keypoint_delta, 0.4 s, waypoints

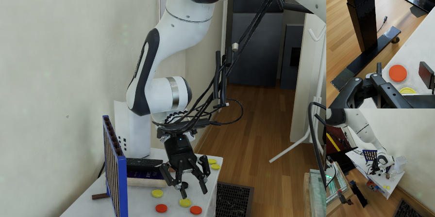R 84 475 759, 30 63 -72, -93 3 -36, 58. Camera 524, 0 30 95, 100 0 0

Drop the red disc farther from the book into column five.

R500525516491488485498484491
